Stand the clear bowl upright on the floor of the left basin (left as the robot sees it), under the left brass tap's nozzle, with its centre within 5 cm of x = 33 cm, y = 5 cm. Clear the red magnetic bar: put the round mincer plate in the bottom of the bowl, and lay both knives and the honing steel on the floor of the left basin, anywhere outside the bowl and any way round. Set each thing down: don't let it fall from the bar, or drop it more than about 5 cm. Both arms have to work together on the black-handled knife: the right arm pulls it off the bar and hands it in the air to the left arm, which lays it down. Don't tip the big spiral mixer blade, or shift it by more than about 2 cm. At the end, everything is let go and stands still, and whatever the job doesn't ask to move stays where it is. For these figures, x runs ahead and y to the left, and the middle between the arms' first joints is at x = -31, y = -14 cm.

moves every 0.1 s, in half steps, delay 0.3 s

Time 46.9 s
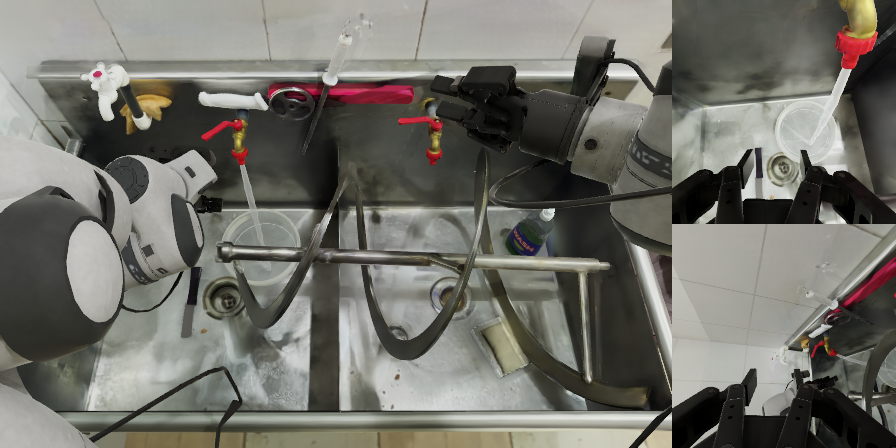C562 R531618358421526555531595500046e544562214 L429714373501591542599504489055e435574273

L594392535527518505500
L596402545530522506500
L596406556535524508500
L597408564540526509500
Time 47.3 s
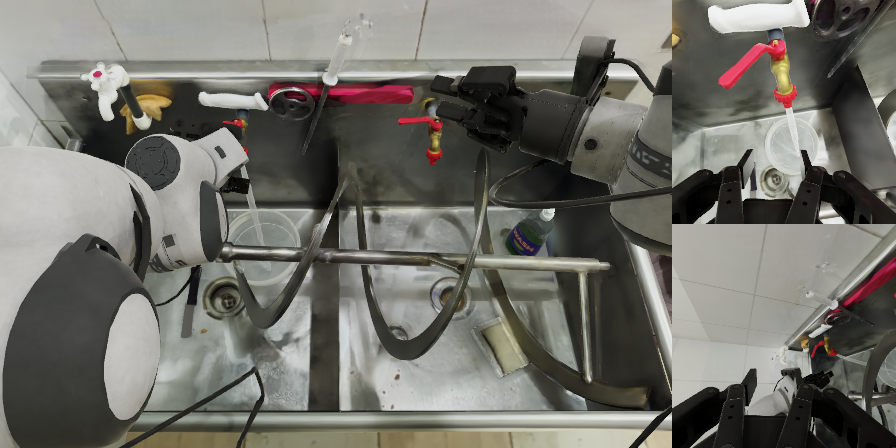C562 R531618358421526555531595500046e544562214 L445697376502587549598508483055e445567263

L599406570540528509500
L599406576540528511500
L584416575537524508500
L577426574534520506500
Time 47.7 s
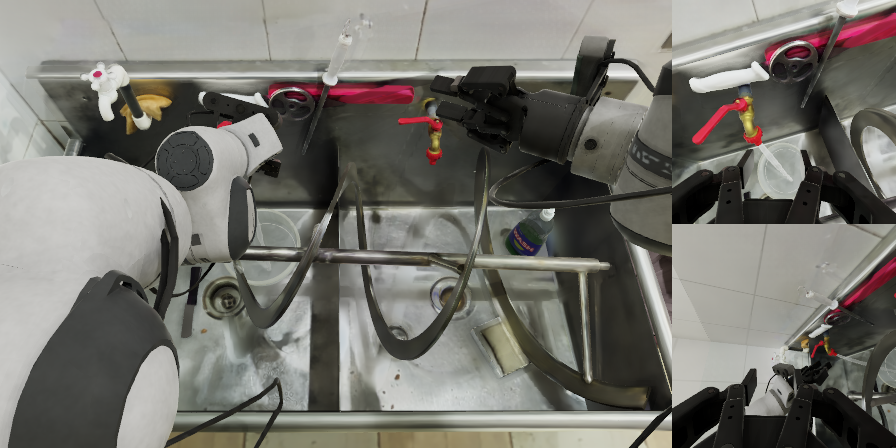C562 R531618358421526555531595500046e544562214 L461684383507579561595513473055e449565258

L566440574532518505500
L564450579529514502500
L565456582527512498500
L563462583526510497500
